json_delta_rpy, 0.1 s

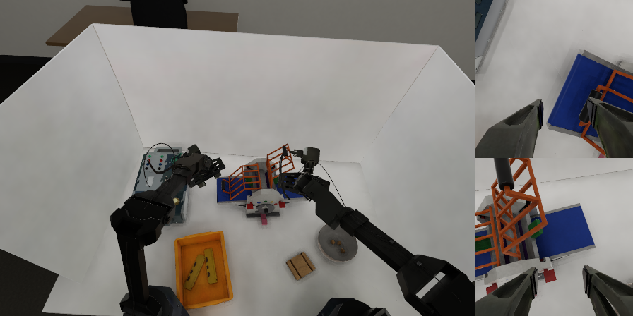R 387 -139 293, 63 -6 -77, -13 -99 -2, 41. L 464 173 150, 26 -10 -96, 52 -82 23, 41. Camera -73 63 980, 62 1 -78, 5 -100 3

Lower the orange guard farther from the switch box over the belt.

{"right": {"position": {"x": 8.2, "y": 1.4, "z": 11.6}, "rotation": {"roll": 1.2, "pitch": 2.5, "yaw": 1.1}, "grip": 0.63}, "left": {"position": {"x": 4.6, "y": 15.5, "z": -1.0}, "rotation": {"roll": -0.4, "pitch": 2.4, "yaw": 7.0}, "grip": 0.99}}
